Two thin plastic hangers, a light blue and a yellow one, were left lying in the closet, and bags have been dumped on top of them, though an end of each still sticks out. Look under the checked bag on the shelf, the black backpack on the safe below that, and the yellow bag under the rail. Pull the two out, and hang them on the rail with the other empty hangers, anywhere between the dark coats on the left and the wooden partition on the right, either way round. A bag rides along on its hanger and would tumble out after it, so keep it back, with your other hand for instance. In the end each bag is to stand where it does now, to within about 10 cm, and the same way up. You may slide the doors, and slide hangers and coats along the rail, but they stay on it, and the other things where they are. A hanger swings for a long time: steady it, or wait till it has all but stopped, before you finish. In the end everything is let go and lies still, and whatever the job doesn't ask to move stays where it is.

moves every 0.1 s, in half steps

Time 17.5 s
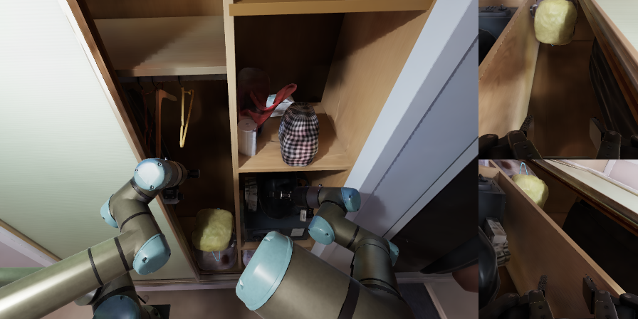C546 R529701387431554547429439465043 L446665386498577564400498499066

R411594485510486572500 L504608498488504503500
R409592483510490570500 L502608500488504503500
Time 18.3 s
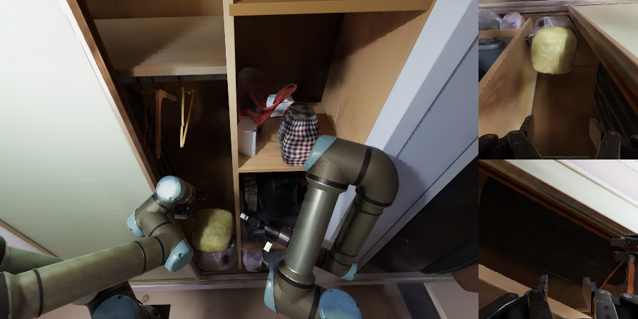C546 R497731382413495549482411458043 L446701388498586551400496503066

R410586497494518515500 L497572506492502501500
R390614493492522517500 L497600508488502503500
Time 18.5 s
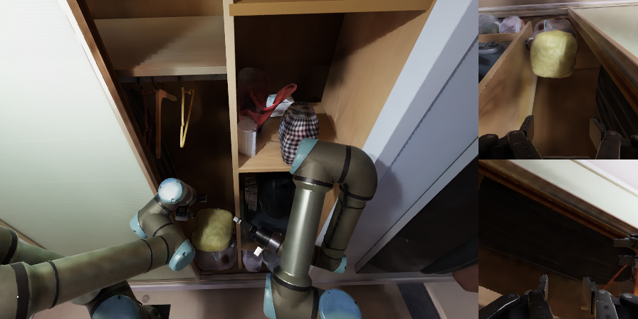C546 R487740382416491554484409461043 L446708388498587549400495504066

R398612494492522515500 L497596508488504503500
R408618493493524511500 L495596507488504503500
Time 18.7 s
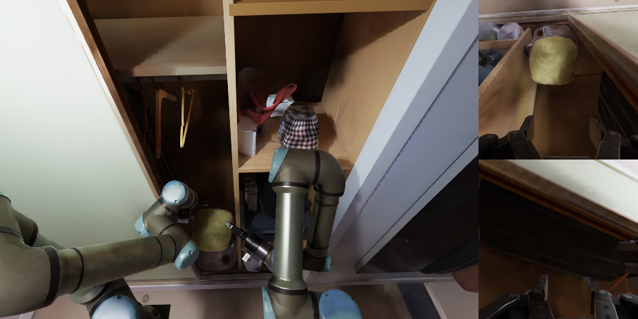C546 R478750381421489561485408464043 L446717389498589545400495505066

R414624492493524511500 L495596507488504503500
R431632490493522509500 L495594507490502501500
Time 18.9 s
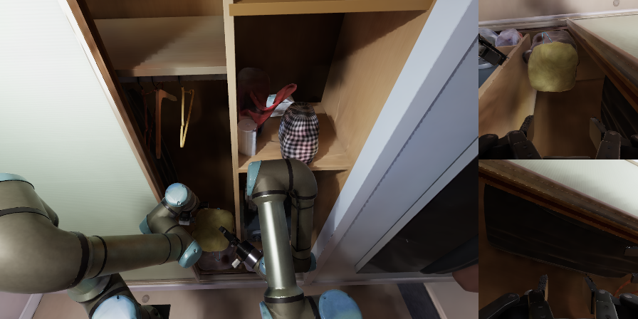C546 R471762381427488567486406468043 L445726390498591542400494506066

R441638489495520511500 L495594507490502501500
R459644487497516512500 L495590505490502501500
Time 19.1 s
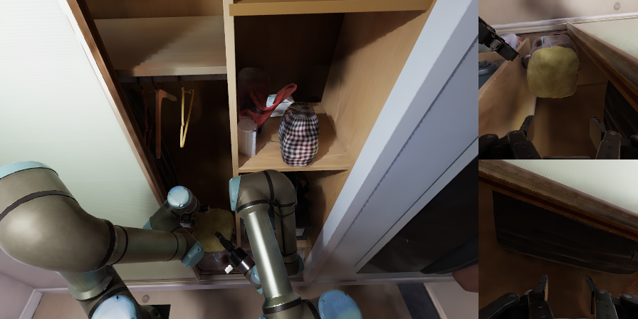C546 R466775380431487571487406470043 L445734390498592539400494507066

R469648486499516512500 L498590504490502503500
R487650488501514512500 L499586506492502501500
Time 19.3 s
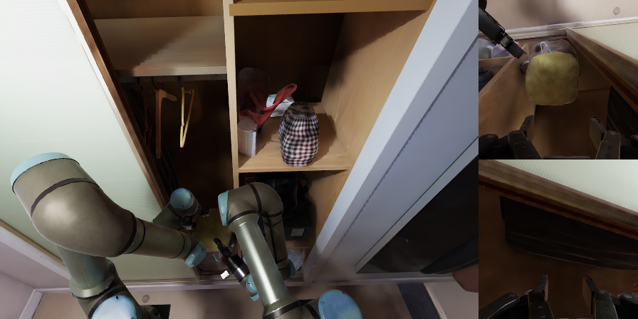C546 R463788379436484575489405471043 L445743390497593536400494508066

R493650487501512512500 L497586506492502501500
R501652488501510512500 L498584504492500501500
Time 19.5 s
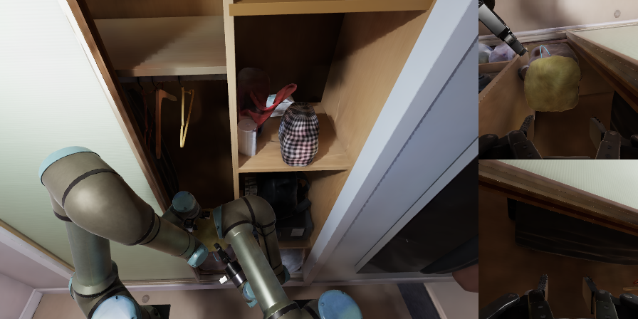C546 R463802378439481577492405471043 L444751391497594533401494509066

R504652486501510512500 L498586504490500501500
R506650485501512512500 L500588502492498501500
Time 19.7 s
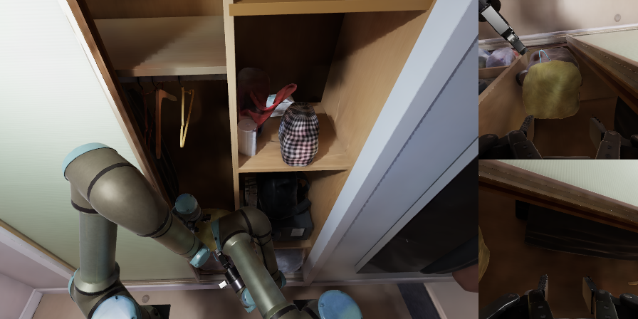C546 R463816377443479579495405470043 L444759391496595531401494509066

R506650483501512512500 L502592500492498501500
R504652480499512512500 L506596497492498501500
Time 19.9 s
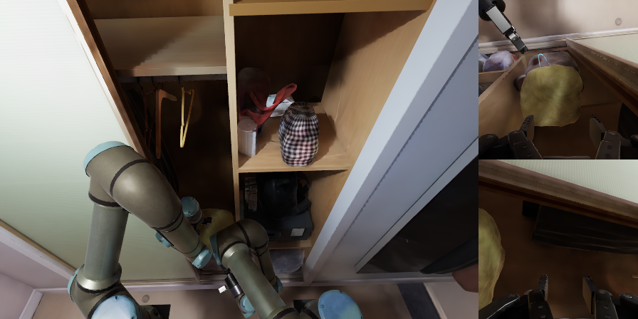C546 R464830376447476581497405470043 L444767391496596528401493508066

R504652480499512512500 L510600497492498501500
R503652478495514511500 L508614499492496501500
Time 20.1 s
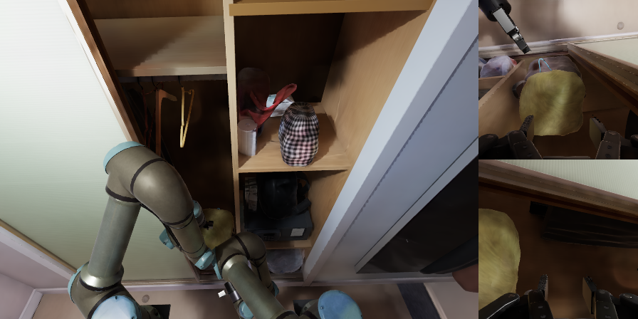C546 R464844374451475584500404471043 L445776391495597525401493507066

R503650478493516511500 L508626501494494501500
R500640482487518510500 L508640503492494499500
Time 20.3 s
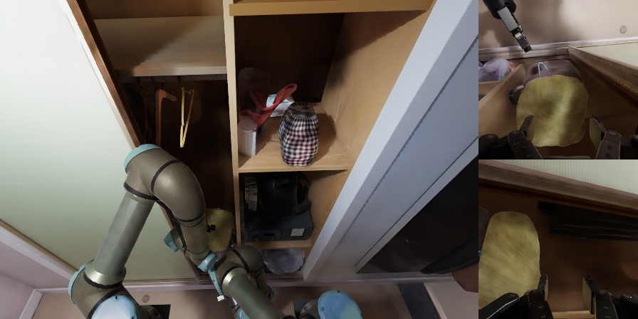C546 R464858372457476587502404474043 L446788391494597523400493506066

R498628486485518508500 L505648505494494499500
R495606495483516504500 L503652506494494497500
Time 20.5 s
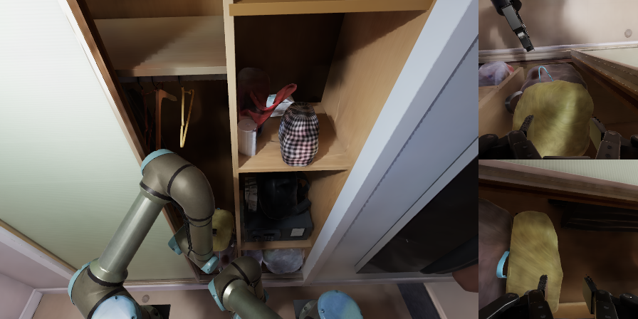C546 R464869372462479590503402478043 L446802391494598521400493504066

R494594499482516502500 L501652508497494496500
R493572509480514502500 L497650510499496494500
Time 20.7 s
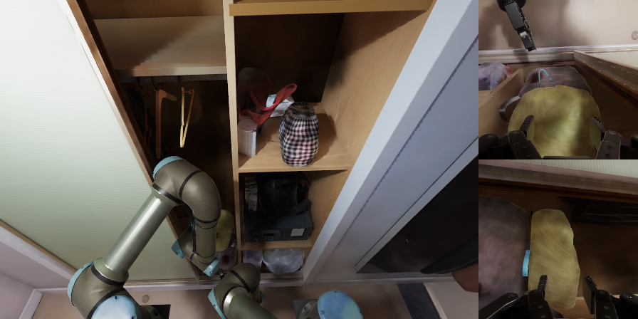C546 R463877372467484593502401484043 L446816392496598520400495502066

R492560515478512499500 L495652507499496494500
R490538529478508497500 L493652507501496494500
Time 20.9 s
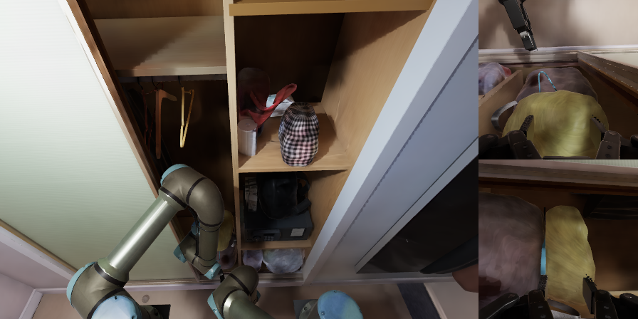C546 R463882374470491595501400491043 L446830393497598520400497501066

R487524541478506497500 L493652507503494494500
R486512549484504498500 L497642508507496495500
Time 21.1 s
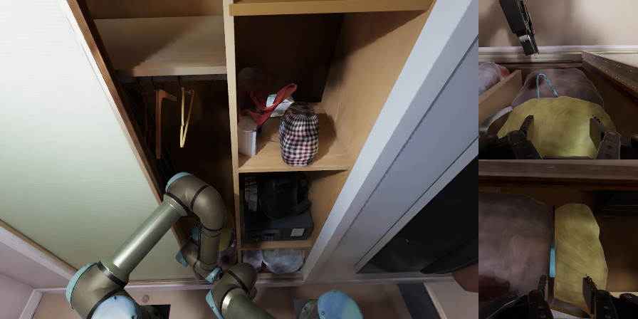C546 R462884377472498596500400498043 L446844394499598521400499500066

R488512551490504499500 L501634506508496497500
R487510545 L505608505508496499500
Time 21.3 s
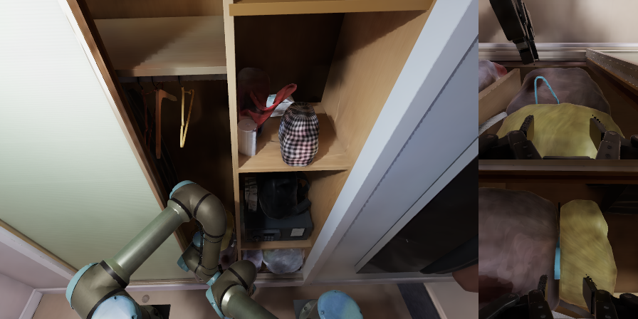C546 R461885382473501596500400501043 L446856394499597524400500498066

R485510539 L508590503508496501500
R493508523502498500500 L506556501
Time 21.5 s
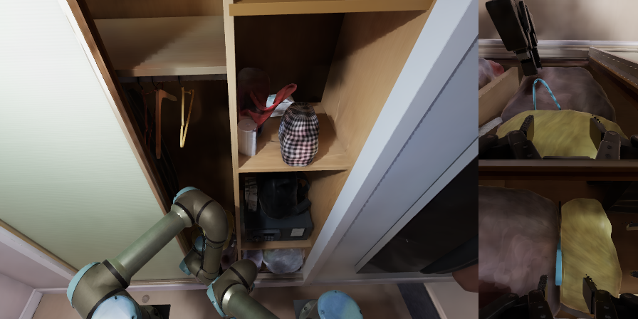C546 R459886385473501596500400501043 L446862394499597525400500497066

R496508516 L504538498
R499504506 L500516500
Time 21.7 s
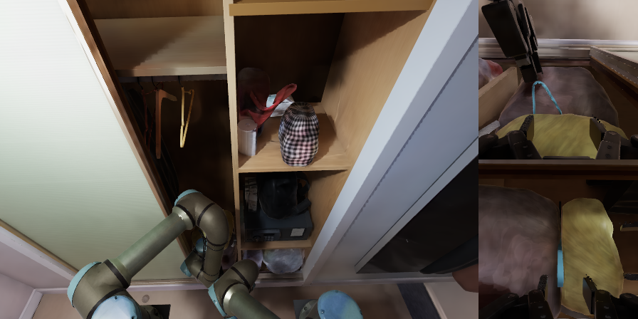C546 R459886387473500596500400500043 L447866394499596526400500497066

L500508500
hold
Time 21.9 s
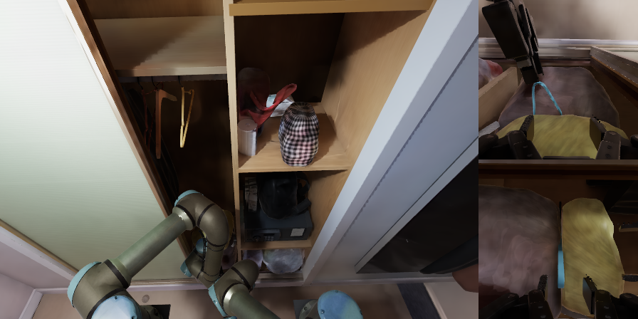C546 R459887387473500596500400500043 L447866394499596527400500497066

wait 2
R499500512 L500506504502500500504
R495502524 L501512510
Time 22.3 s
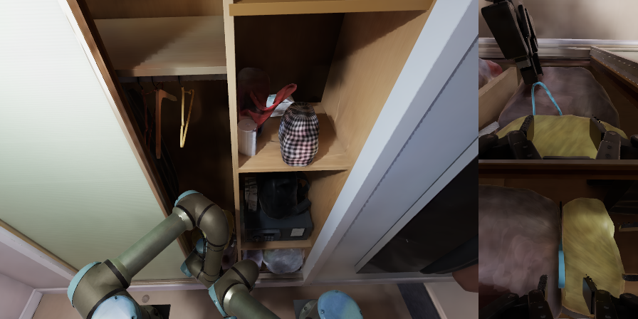C546 R459887388473500596500400500043 L447867395499596527400499497067

R493504541 L500520520
R490504549 L499524526
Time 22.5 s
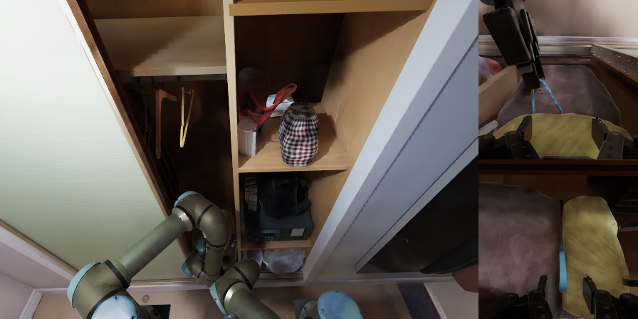C546 R458887392473500596500400500043 L447869397499596527400499497070

R493504543 L499520522
R494502530 L500514516
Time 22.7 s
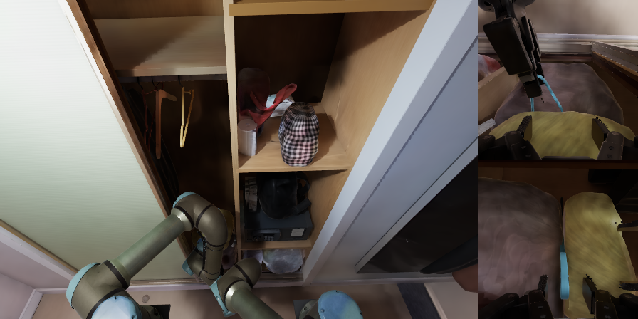C546 R457887396473500596500400500043 L447870399499596527400499497070

R499502512 L499506506
R499500506 L500504502
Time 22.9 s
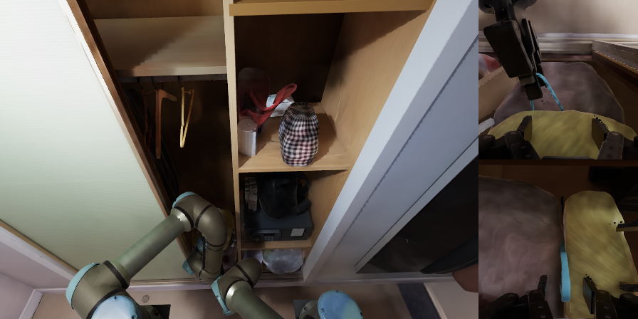C546 R457888397473500596500400500043 L447871400499596527400499497070

hold
hold
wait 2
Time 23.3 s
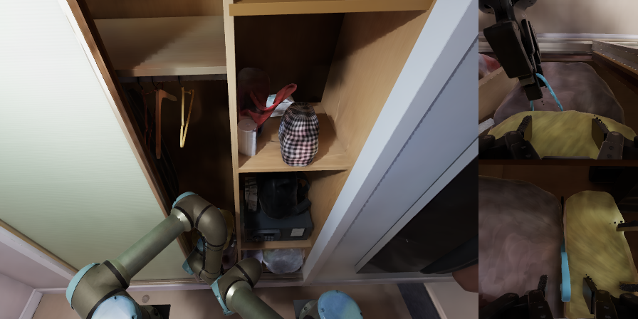C546 R457888397473500596500400500043 L447871399499596527400499497070

R500500500500500500460
R500500498500500500460
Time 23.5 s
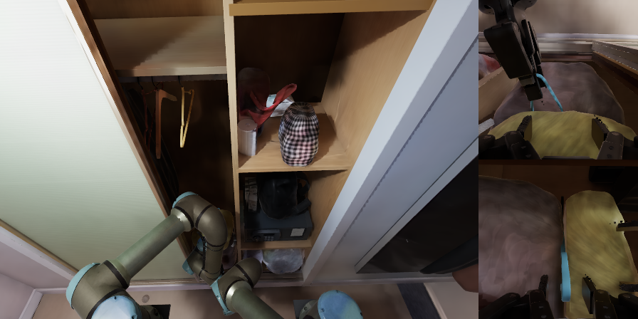C546 R457888397473500596500400500033 L447871399499596527400499497070

R500500498500500500460
R500500498500500500475
